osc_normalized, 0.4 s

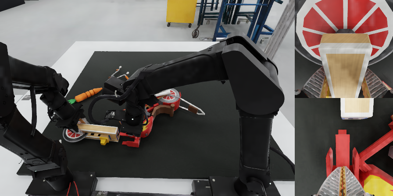R 160 78 87, 10 17 -98, 99 -9 8, 0. L 195 279 63, 4 -31 -95, 99 -9 8, 31. Camera -195 -3 566, 75 4 -66, 4 -100 -1

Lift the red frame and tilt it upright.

[0.000, 0.001, 0.000, 0.000, 0.000, 0.000, 0.99, -0.002, -0.003, -0.002, 0.002, 0.003, -0.003, 1.00]
